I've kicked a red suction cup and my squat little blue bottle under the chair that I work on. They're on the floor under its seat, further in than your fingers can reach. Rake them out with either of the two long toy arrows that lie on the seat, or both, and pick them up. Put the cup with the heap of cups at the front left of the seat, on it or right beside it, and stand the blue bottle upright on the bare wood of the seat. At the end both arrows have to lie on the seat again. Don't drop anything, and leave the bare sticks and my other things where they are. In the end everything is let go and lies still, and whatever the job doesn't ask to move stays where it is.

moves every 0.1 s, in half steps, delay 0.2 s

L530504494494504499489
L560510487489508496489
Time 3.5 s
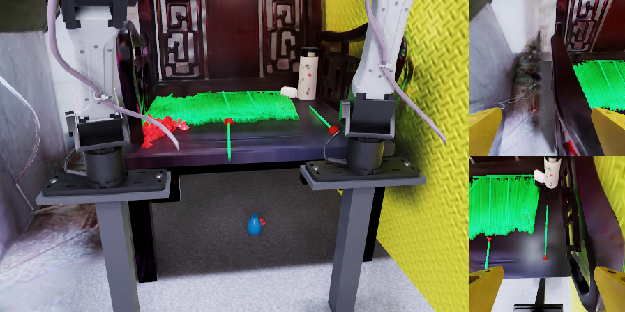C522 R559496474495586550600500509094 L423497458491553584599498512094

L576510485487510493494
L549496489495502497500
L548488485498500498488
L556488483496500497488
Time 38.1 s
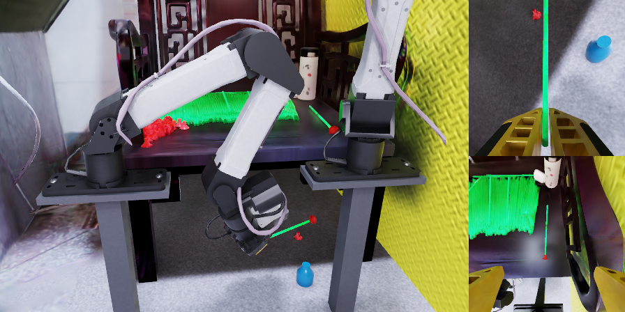C522 R559496474495587550600500509094 L510631428528581552561527426004

L468552557515492517496
L468558549517492518496
L473564546519490516496
L467572544521488516496
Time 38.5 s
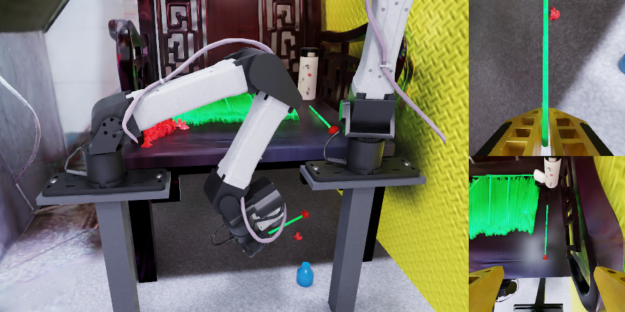C522 R559496474495587550600500509094 L510638439523576561565535432005

L464552529515490515496
L471546515511494516496
L479546502507496518496
L478552496504496519496
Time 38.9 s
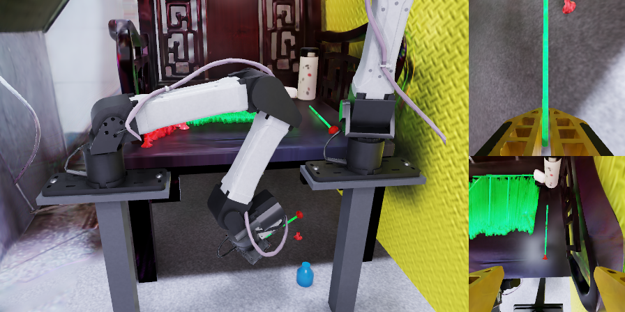C522 R559496474495587550600500509094 L509645445518571568567542439005

L475548491503498517496
L479542492499500514496
L482538496495500515496
L484534499493502515496
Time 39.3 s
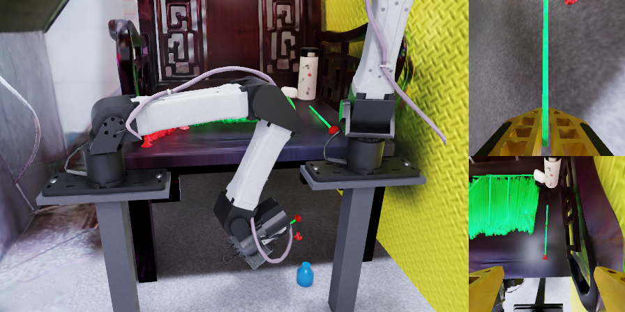C522 R559496474495587550600500509094 L509649445513571569565546440005

L487534502493504515496
L487534502491506515496
L485532501491504513496
L480530498494504511496
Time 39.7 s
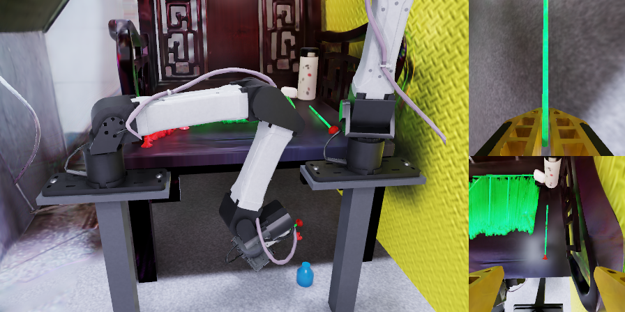C522 R559496474495587550600500509094 L511651446511573568563548439005

L481526494494502511496
L479526494496502509496
L479524494496502509496
L481524494496502507496
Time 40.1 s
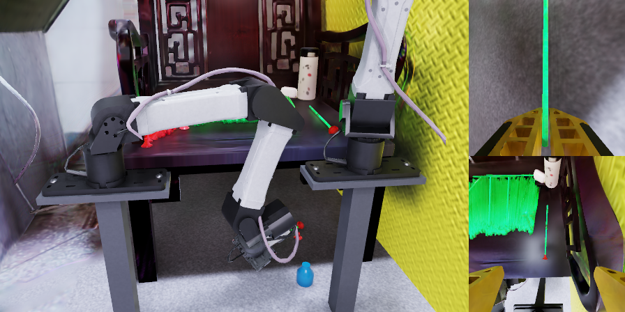C522 R559496474495587550600500509094 L511652447510574567562548438005

L481520494496502507496
L479520494496502507496
L479516492496502507496
L479514492495502507496
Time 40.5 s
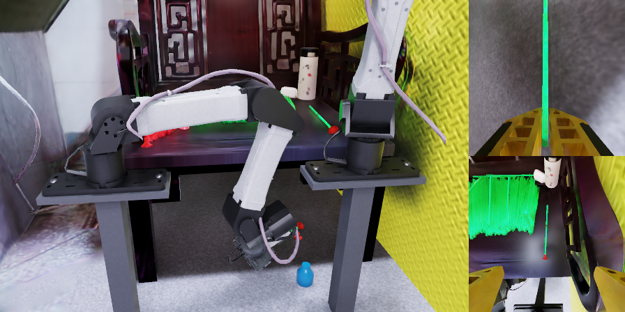C522 R559496474495587550600500509094 L511653447510574567562548438005

L483512493495502505496
L489508494
L489508494
L491506494
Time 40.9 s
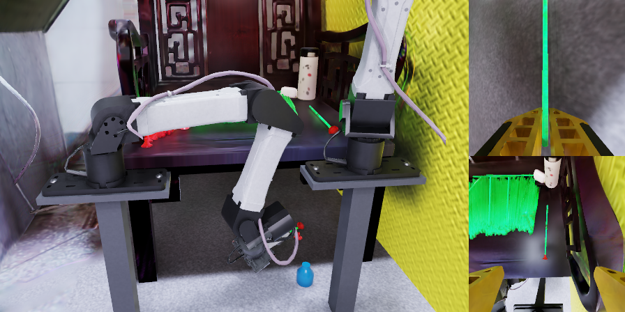C522 R559496474495587550600500509094 L511653447510573567561548438005

L491506494
L495504493
L499500494
L499500494
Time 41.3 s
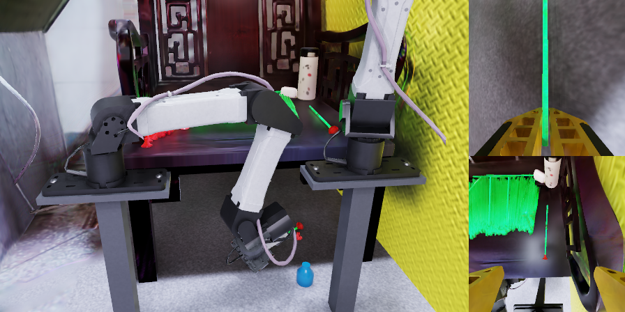C522 R559496474495587550600500509094 L510654447509574567561548438004

L499500496
L503500496
L503500496
L503500496
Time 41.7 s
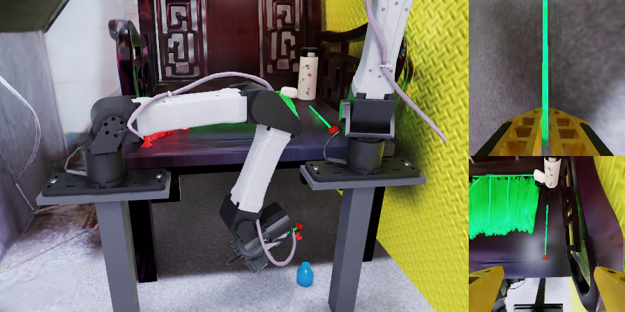C522 R559496474495587550600500509094 L509654447509574566561548437004

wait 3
L502500498497502505496
L503502496494504509496
L508500491495508507496
L525494489498512500496
L529494485498516498496
L531494478498520498496
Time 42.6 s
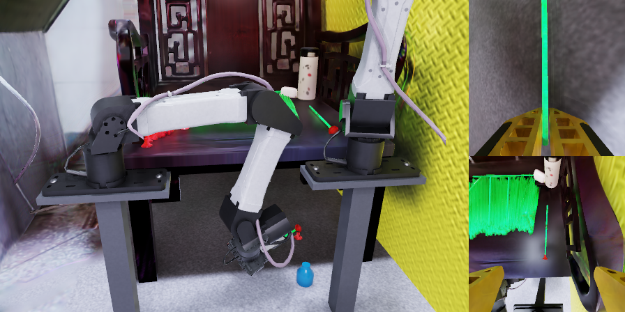C522 R559496474495587550600500509094 L506655446505576565559550436005

L529494475498524500496
L525496474498528500496
L524496480498530498496
L522496484498532498496
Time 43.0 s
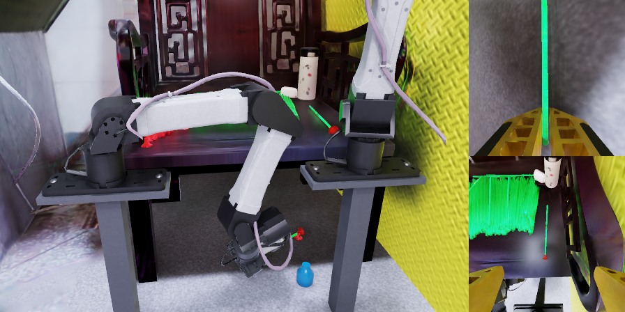C522 R559496474495587550600500509094 L506655443509577563554549432005

L519496485500532500496
L519494487502530500496
L520494490502528498496
L520496490502528498496
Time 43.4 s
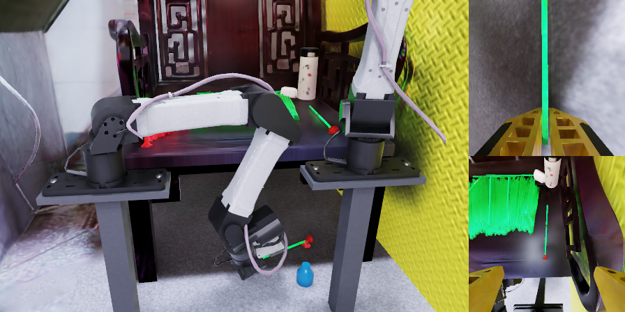C522 R559496474495587550600500509094 L506655439518579559544547424005

L521496488500526498496
L521494488500524498496
L521494486500522498496
L522494484501522496496
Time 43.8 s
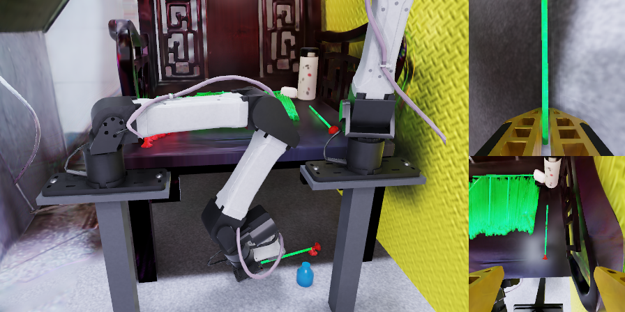C522 R559496474495587550600500509094 L507656437525580555535545418005

L522494482499520496496
L521494478499520496496
L524494474499518496496
L524494470499520496496
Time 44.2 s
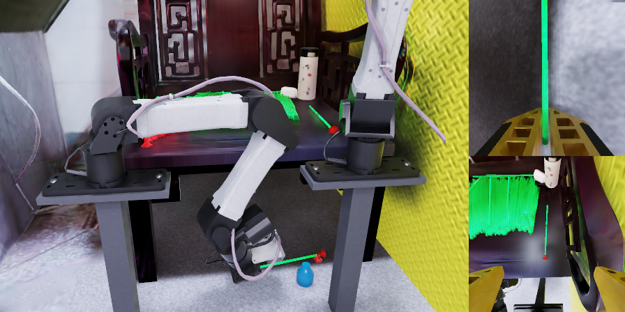C522 R559496474495587550600500509094 L507656434529581550529542414005

L524494480501514496496
L522492492503508496496
L518480500507496485496
L516468499509486475496
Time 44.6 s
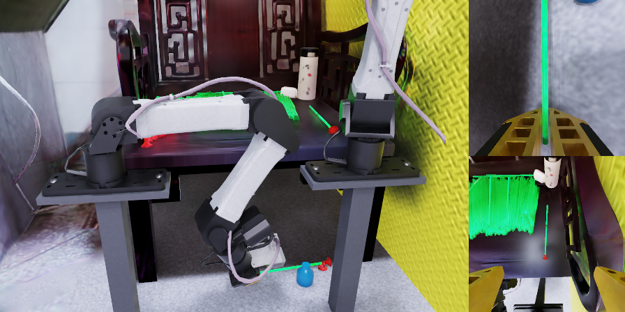C522 R559496474495587550600500509094 L508656430532583546523540411005

L507436493505474475496
L503408496499462475496
L523378498494456476496
L562360506493450472496
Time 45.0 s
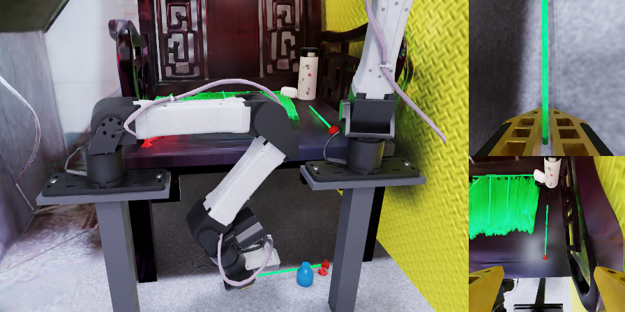C522 R559496474495587550600500509094 L500652423531585542526535410004

L580354496494450466496
L577356483495450462496
L562398494501460465496
L555434511506468469496
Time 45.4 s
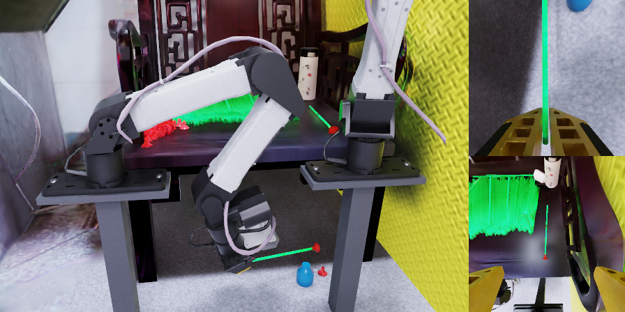C522 R559496474495587550600500509094 L501634417523589538541527413005

L548462526511476476496
L544466525512484480496
L550464526515488478496
L550464526515488478496
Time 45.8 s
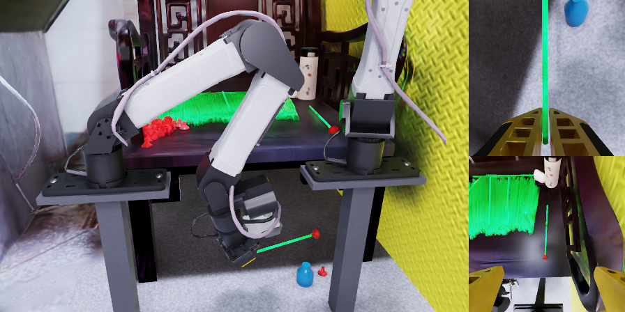C522 R559496474495587550600500509094 L502631415523590538550522416005

L544468523514490482496
L533478519511494488496
L518488512507496493496
L511494506
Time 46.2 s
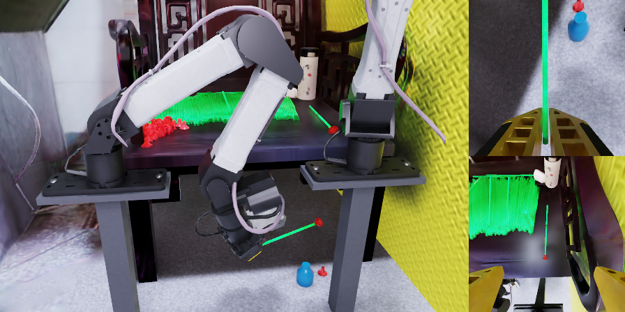C522 R559496474495587550600500509094 L506627418527586543555523420005

L508496502
L506498499
hold
hold
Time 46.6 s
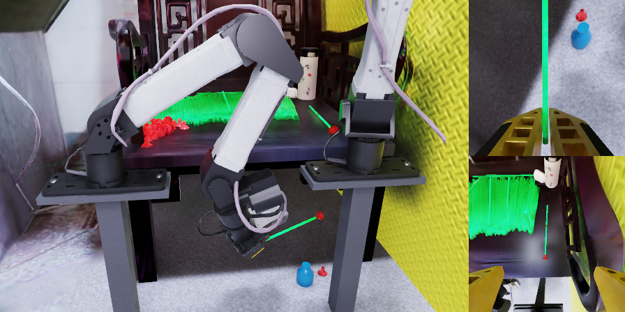C522 R559496474495587550600500509094 L507626419528585545556524421005

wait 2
L493468466490496498496
L483436433482488498496
L480408408475482493496
L476406404469474490496
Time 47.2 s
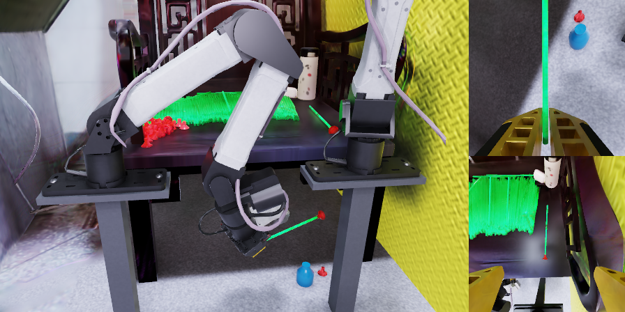C522 R559496474495587550600500509094 L507621414526586543555523420005

L469408410469472490496
L468410414469470490496
L467406428474474489496
L465402438476476489496
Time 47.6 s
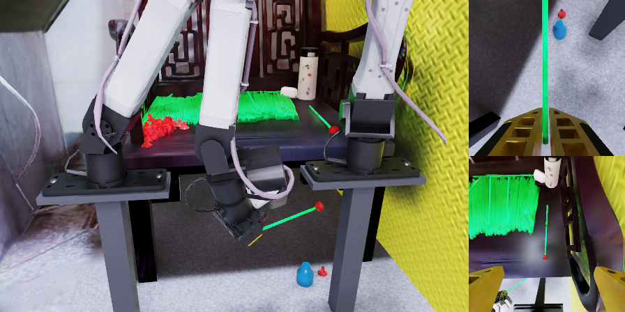C522 R559496474495587550600500509094 L503603399525591535562513423005

L461396460482482490496
L459394471485488491496
L458390487491494492496
L460388496494498491496
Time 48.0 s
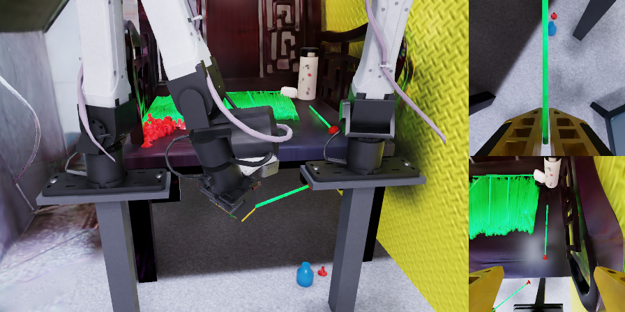C522 R559496474495587550600500509094 L498583391528592529568502427005

L476392516496496491496
L491400533498494489496
L499430557501490496496
L500454571504490501496
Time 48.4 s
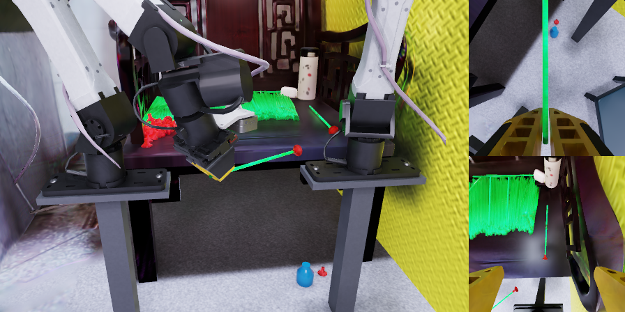C522 R559496474495587550600500509094 L491564393531591528570497429005

L498472573503494507496
L499486575502498509496
L501494578500500510496
L502502580500502510496
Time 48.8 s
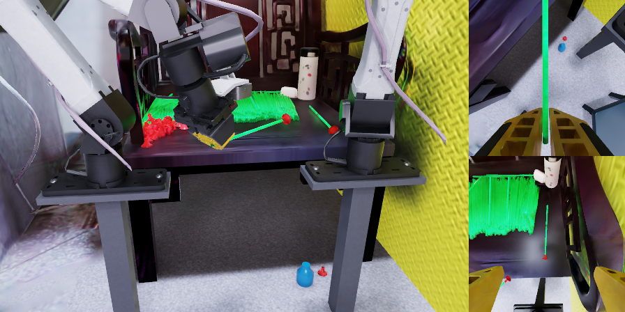C522 R559496474495587550600500509094 L490558406530590533578497438005

L506504550498508508496
L504514550498512508496
L505522558497512505496
L500532573496508509496
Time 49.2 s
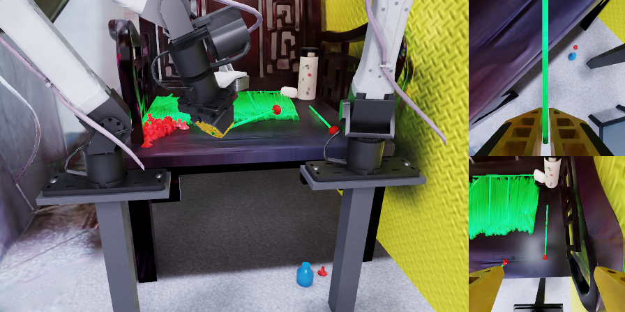C522 R559496474495587550600500509094 L491558418528589535581498441005

L495532544494512511496
L494540542494514511496
L498542553495512505496
L493552558492510509496
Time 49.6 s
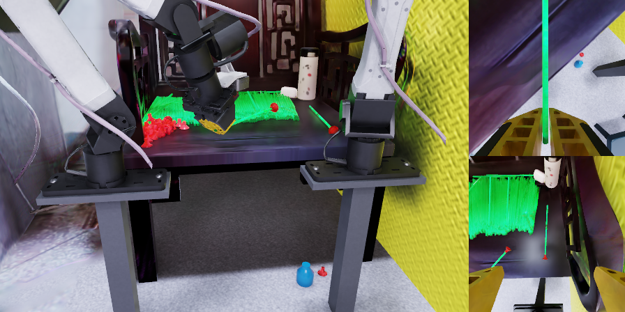C522 R559496474495587550600500509094 L491560429528589536581498442005

L489566535490512510496
L491570513490512508496
L491558496490512508496
L484546487488508510496
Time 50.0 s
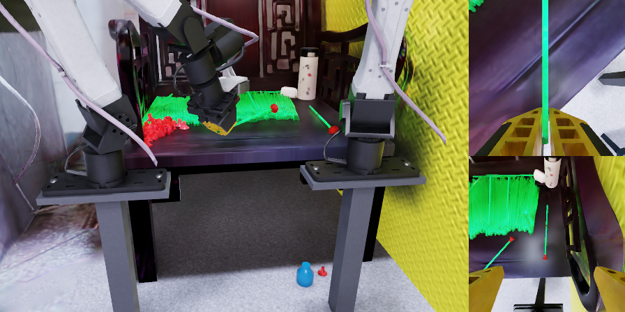C522 R559496474495587550600500509094 L492566439528588538581499441005

L488532489491506506496
L489526492493504505531
L488526489491504506531
L486526489491502506520
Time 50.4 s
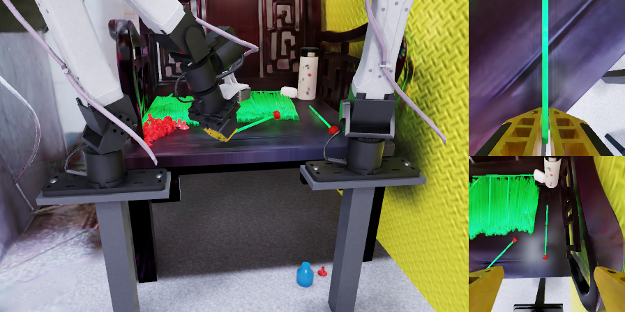C522 R559496474495587550600500509094 L492568439528589537580500440014

L488526489491502506500
L488522489493502505500
L493514495495502503500
L493470493
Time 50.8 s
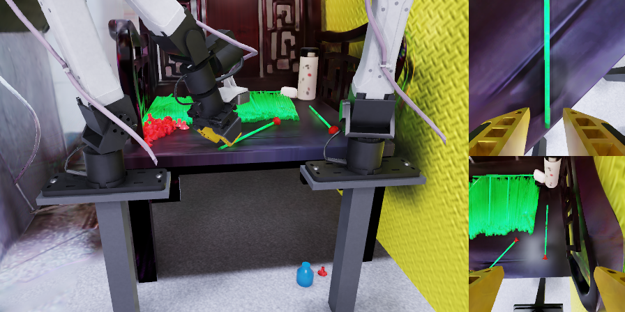C522 R559496474495587550600500509094 L490571438526590534579500439034

L492432490
L504428501505500495500
L526434522513500486500
L519464516508500491500
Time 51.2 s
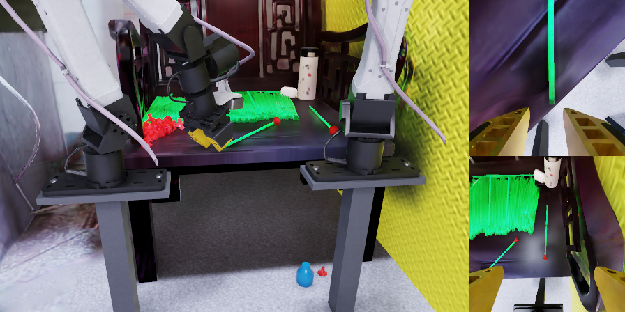C522 R559496474495587550600500509094 L487567434523593530579500439034

L513478509505500495500
L512478511505500495500
L512478511505500495500
L511480508505500495500
L507484505
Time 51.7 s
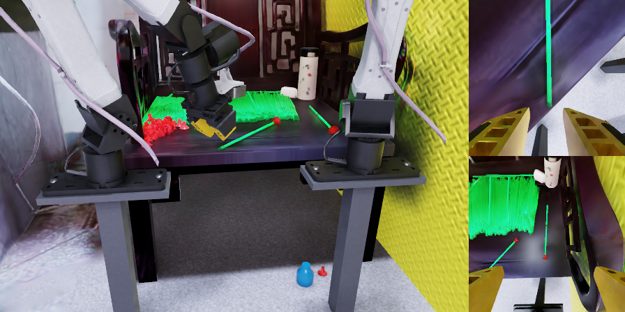C522 R559496474495587550600500509094 L488565436525592531579500439034

L504492503
L502496500
hold
hold
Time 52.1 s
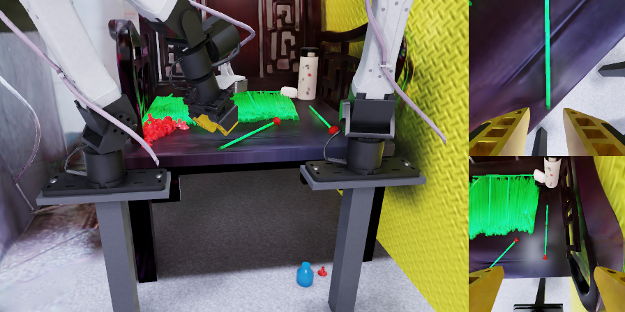C522 R559496474495587550600500509094 L489563436526591533579499439034

L521500478502504500515
L540502455502508498515
L553502439504508499508
L532504462
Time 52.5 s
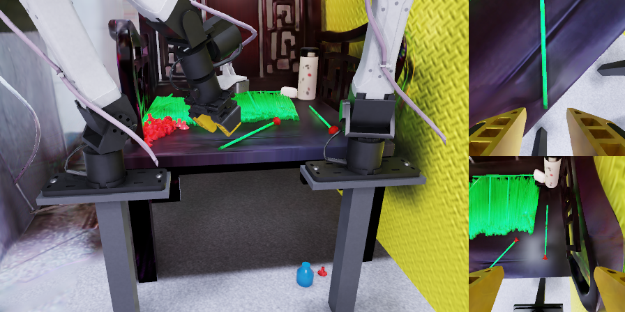C522 R559496474495587550600500509094 L492563433528591532576499435048

L531510465504496499515
L536516460504498499515
L542520453504502501507
L535540458504500503506
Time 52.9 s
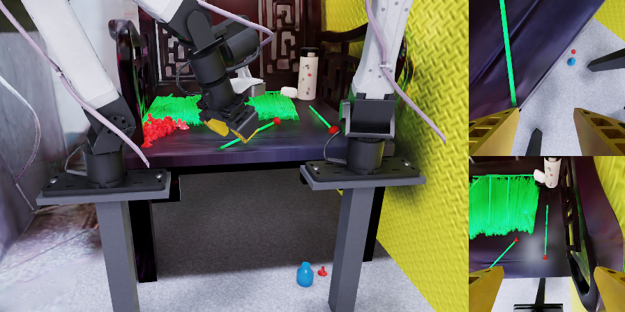C522 R559496474495587550600500509094 L500563424532589532571500430063

L534556464504500503506
L519556475
L497574483500498508500
L488590489498498508500
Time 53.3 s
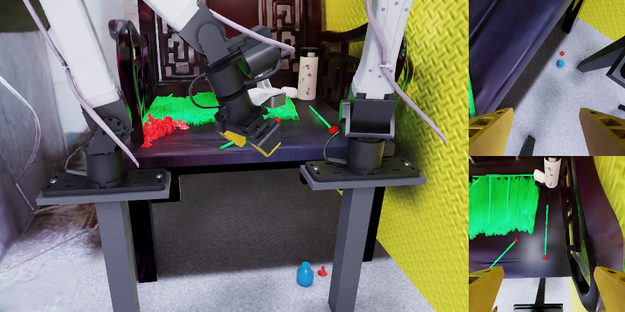C522 R559496474495587550600500509094 L509568417535588531568499426069

L478604487498500512500
L470612486497502516500
L473610484495504515500
L473612484495506515500
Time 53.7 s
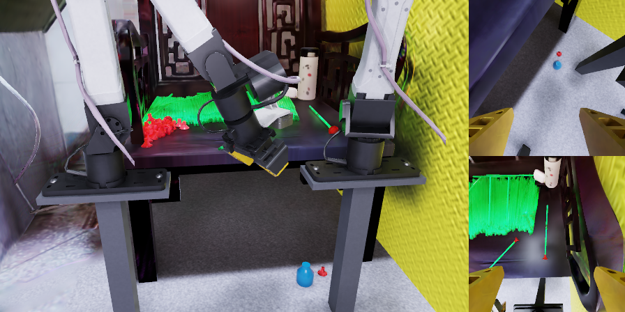C522 R559496474495587550600500509094 L512579417537587531567498426069

L471612482495506515500
L469612482495508515500
L467610479493510515500
L465610479493510515500
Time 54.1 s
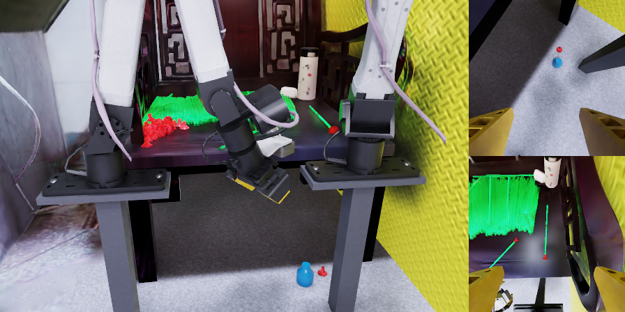C522 R559496474495587550600500509094 L513594417537588530566498425069

L465608479493510515500
L469606482495510515500
L484600487496510511500
L492596490496512507500
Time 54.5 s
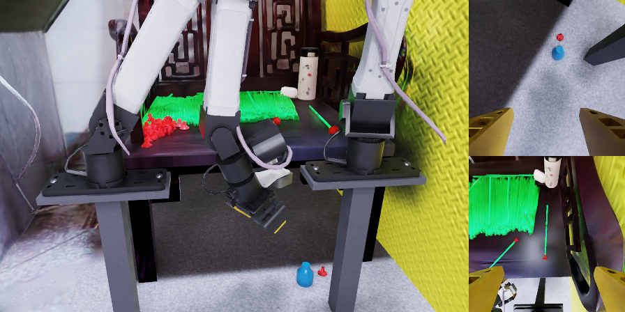C522 R559496474495587550600500509094 L511611415534590527563499423069

L490590490496512507500
L499586496497514505500
L509582504499516504500
L511566506500514502500
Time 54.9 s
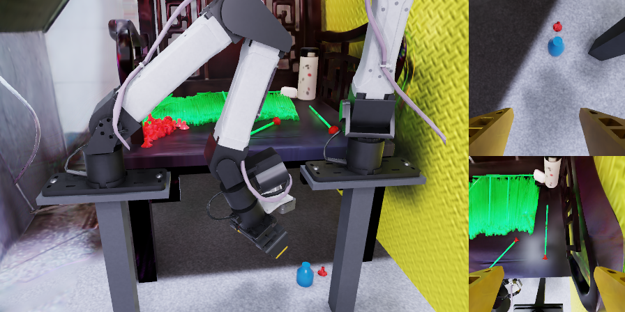C522 R559496474495587550600500509094 L515624415536590524559498419069

L517556516500516500500
L527548520502518498500
L534546523503518496500
L512536511502514500500
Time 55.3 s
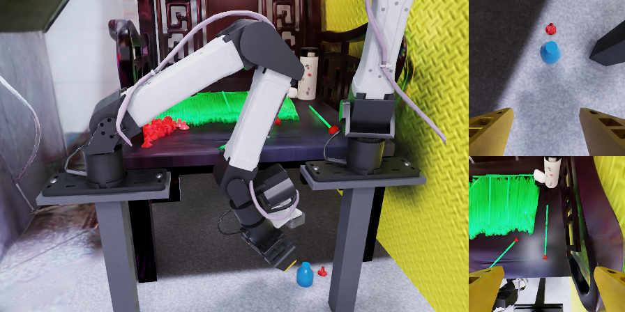C522 R559496474495587550600500509094 L523633418541588523554497416069

L503534507500514502500
L499532506499512504500
L502532509500510502500
L499530506499510504500
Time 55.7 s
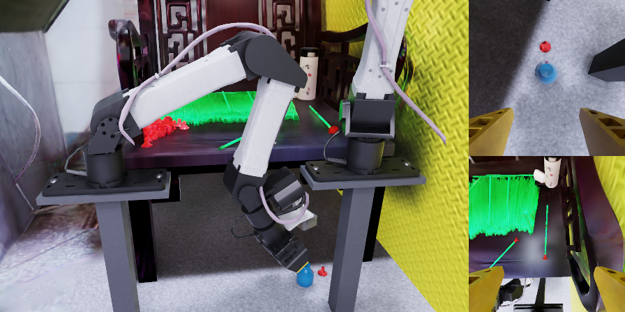C522 R559496474495587550600500509094 L530636422547586522548497412069

L489532502499508506500
L484532501499508506500
L480532498499506506500
L478534498496506507500
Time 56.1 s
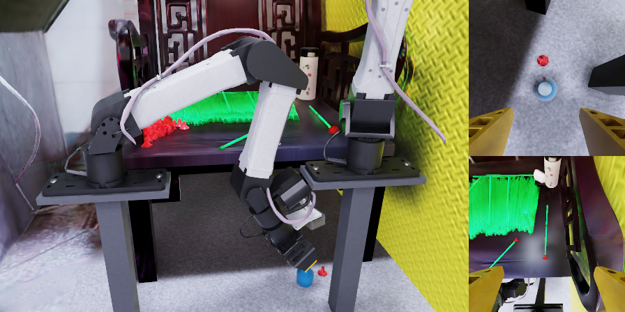C522 R559496474495587550600500509094 L535636424550584522544497410069

L482530498497506505500
L484530499497504505500
L476530495496504507500
L469528492496502507500
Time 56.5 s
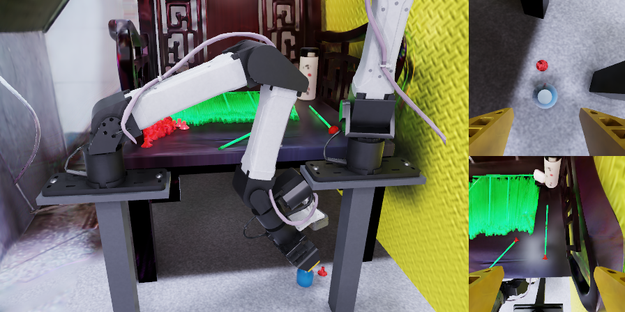C522 R559496474495587550600500509094 L538637425552583521542497409069

L465528491496502509500
L463528493496500509500
L465528493496500509500
L465528493496500509500
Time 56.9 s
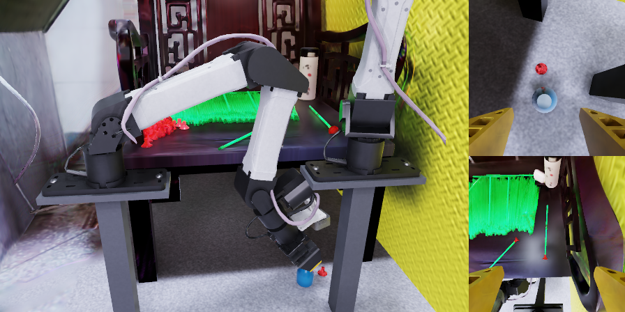C522 R559496474495587550600500509094 L538638425552583521541497409069

L469522492496500507500
L479512494
L487506495
L494502499
